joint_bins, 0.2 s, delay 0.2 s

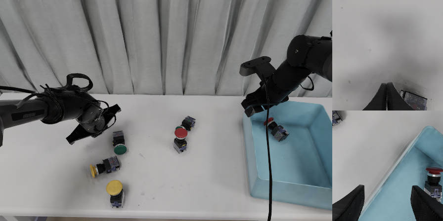R joints 1 116 -97 7 58 -28, 476 -270 150, 33 10 -94, 42 -91 5, 54. L joints -19 122 -83 24 33 -78, 482 185 56, 48 9 -87, 59 -77 24, 0. Camera 4 -11 556, 75 -1 -66, -1 -100 1

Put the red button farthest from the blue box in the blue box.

140 126 133 125 124 140 139 128 128 128 128 128 128 0
